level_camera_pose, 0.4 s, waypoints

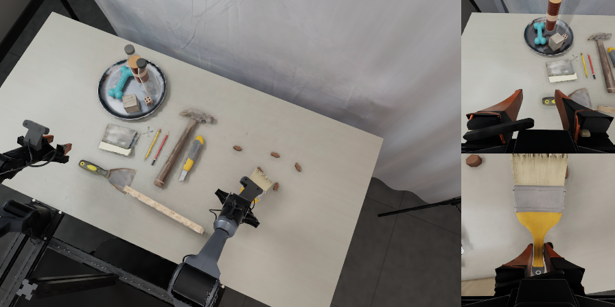R 23 1174 173, 3 99 11, 76 5 -64, 20. L -540 1080 366, 24 80 55, 92 0 -40, 60. Camera 1242, 0 96 29, 100 0 0
R506794293503599511576505436020 L365770341524580555592500460060

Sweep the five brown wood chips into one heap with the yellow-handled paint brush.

R496784318479595521526526407000
